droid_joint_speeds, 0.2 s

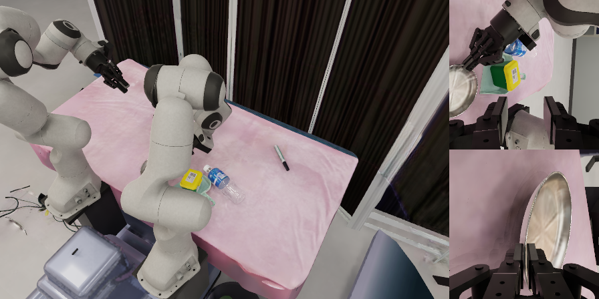R joints 20 30 4 -126 39 112 67, 304 35 38, -70 36 -62, -54 29 79, 4. L joints 25 -25 11 -151 -44 88 0, 314 249 322, 4 -86 -50, 3 -50 86, 30. Camera -312 -667 1160, 53 37 -76, 58 -82 0

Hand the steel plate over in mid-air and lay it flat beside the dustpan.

[0.00, 0.03, 0.00, 0.01, 0.01, 0.02, -0.01, 0.67, 0.00, 0.00, 0.00, 0.00, 0.00, 0.00, 0.00, 0.65]
